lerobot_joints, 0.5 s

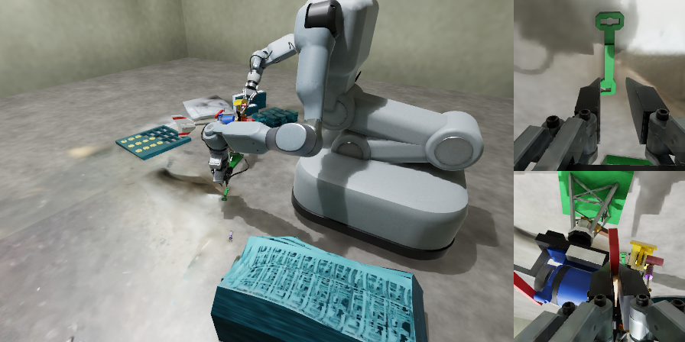R joints 10 40 -69 76 -152 -14 54, 482 -141 264, -5 64 -76, -94 -30 -18, 5. L joints 73 -59 -25 -91 -145 -24 -66, 330 288 64, 12 -25 -96, 90 43 1, 21. Camera -277 1069 770, 41 -73 -54, -87 -49 1
{"right_j1.pos": 9.6, "right_j2.pos": 39.9, "right_j3.pos": -69.3, "right_j4.pos": 75.8, "right_j5.pos": -151.6, "right_j6.pos": -14.2, "right_j7.pos": 54.0, "right_grip.pos": 5, "left_j1.pos": 73.2, "left_j2.pos": -58.6, "left_j3.pos": -25.4, "left_j4.pos": -90.7, "left_j5.pos": -144.5, "left_j6.pos": -24.4, "left_j7.pos": -66.4, "left_grip.pos": 20}

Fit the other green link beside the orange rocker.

{"right_j1.pos": 7.3, "right_j2.pos": 28.2, "right_j3.pos": -72.5, "right_j4.pos": 100.3, "right_j5.pos": -146.9, "right_j6.pos": 7.3, "right_j7.pos": 31.3, "right_grip.pos": 0, "left_j1.pos": 73.2, "left_j2.pos": -58.6, "left_j3.pos": -25.4, "left_j4.pos": -90.7, "left_j5.pos": -144.5, "left_j6.pos": -24.4, "left_j7.pos": -66.4, "left_grip.pos": 20}
